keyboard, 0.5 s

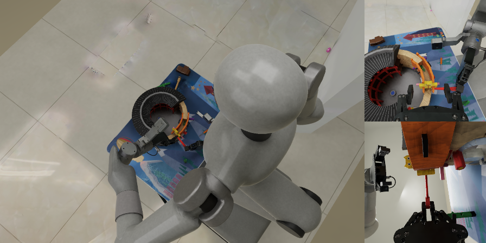R 20 1326 291, -97 1 -24, 2 100 -2, 7. L -56 1241 343, 61 61 51, 65 -2 -76, 61. Camera 1431, 0 95 30, 100 0 0

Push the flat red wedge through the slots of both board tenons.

R> a6 w9 x7 L> x1
